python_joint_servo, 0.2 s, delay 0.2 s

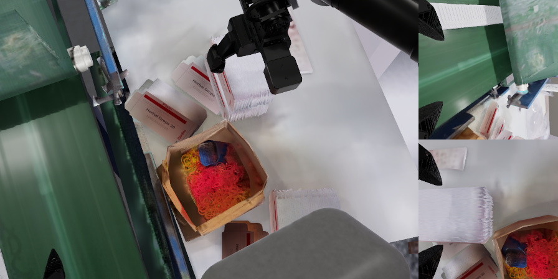R joints -90 -20 95 -55 18 -59 67, 519 -89 171, 2 8 -100, -8 99 7, 92. L joints 57 6 50 -160 28 48 -32, 265 351 212, 79 -18 -58, -23 -97 -1, 92. Camera 135 65 1099, 26 -6 -96, -22 -98 0
right.servo_j([-1.563, -0.357, 1.664, -0.954, 0.307, -1.023, 1.165])
right.gripper.move(0.092)
left.servo_j([0.991, 0.111, 0.875, -2.794, 0.486, 0.836, -0.566])
left.gripper.move(0.092)

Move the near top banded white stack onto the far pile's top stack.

right.servo_j([-1.632, -0.435, 1.656, -1.102, 0.178, -0.976, 1.284])
